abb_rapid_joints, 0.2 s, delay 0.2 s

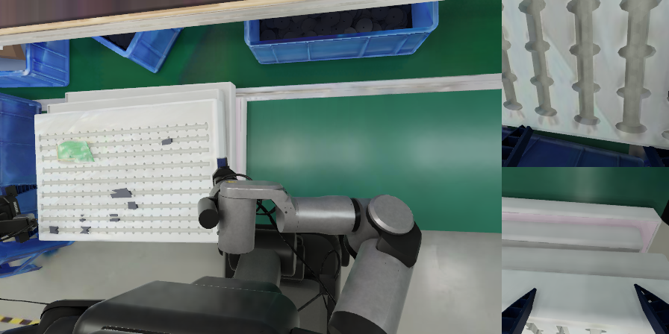R joints -45 -28 55 -126 -44 88 82, 242 61 190, 11 37 -92, -99 -4 -13, 102. L joints 47 88 19 -70 -54 -56 51, 178 635 194, 24 -13 -96, -97 -4 -24, 102. Camera 300 -198 995, -1 22 -98, 0 -98 -22
T_ROB_R: MoveAbsJ [-45.4,-28.4,55.4,-126.5,-43.8,88.3,82.1], vmax, fine, tool0;
T_ROB_R: g_MoveTo 102.2;
T_ROB_L: MoveAbsJ [47.1,87.8,19.1,-70.0,-54.2,-56.3,50.8], vmax, fine, tool0;
T_ROB_L: g_MoveTo 102.2;

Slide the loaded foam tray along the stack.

T_ROB_R: MoveAbsJ [-43.9,-31.1,54.9,-128.4,-44.2,86.5,81.4], vmax, fine, tool0;
T_ROB_L: MoveAbsJ [40.7,87.7,14.2,-64.6,-53.6,-58.6,53.8], vmax, fine, tool0;
